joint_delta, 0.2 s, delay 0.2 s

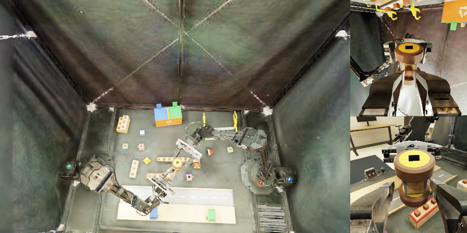R joints -31 26 19 92 88 -135, 21 -3 169, -83 56 -1, 56 83 -1, 54. L joints -31 25 25 93 89 39, -13 23 176, 82 -56 4, 56 83 0, 13. Camera -224 7 1240, 44 1 -90, 3 -100 0

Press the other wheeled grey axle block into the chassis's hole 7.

R501500489501498509458 L496501496504504496487
